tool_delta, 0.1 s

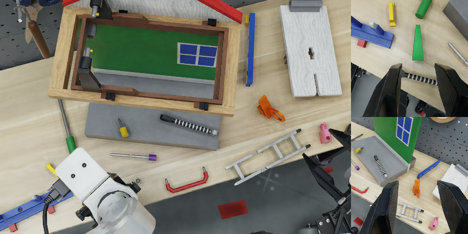R 190 602 122, -57 38 73, 73 -17 66, 42. L -120 738 88, -36 86 35, 71 1 70, 35. Camera 791, 0 96 26, 100 0 0

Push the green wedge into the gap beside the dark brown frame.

R473507505501487510501 L500500500500500500499
